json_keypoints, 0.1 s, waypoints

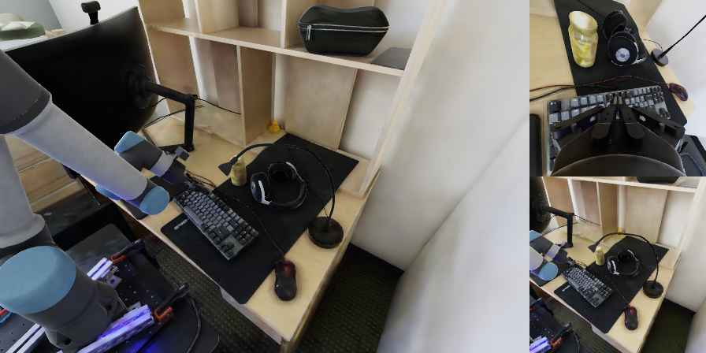R 446 45 98, 45 -50 -74, -35 -86 37, 1. Camera 116 -495 697, 58 47 -66, 63 -78 0
{"arm": {"points": [392.9, 105.0, 186.9, 450.1, 54.4, 93.8, 442.6, 36.0, 101.6]}}

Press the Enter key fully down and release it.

{"arm": {"points": [360.3, 17.7, 189.2, 417.6, -33.6, 96.6, 410.4, -51.0, 104.0]}}
